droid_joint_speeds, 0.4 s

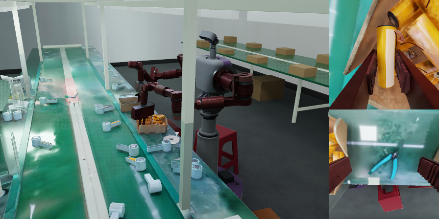R joints 157 -40 -127 -107 84 129 45, 377 -402 131, -1 -2 -100, 4 -100 2, 92. L joints 6 108 6 -64 -85 73 -12, 450 -147 50, 6 -17 -98, -95 -32 0, 21. Camera 943 1677 857, -32 -88 -34, -94 34 0

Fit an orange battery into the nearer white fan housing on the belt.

[0.00, 0.00, 0.00, 0.00, 0.00, 0.00, 0.00, 0.00, -0.25, -0.11, -0.20, -0.13, -0.10, 0.21, -0.34, 1.00]
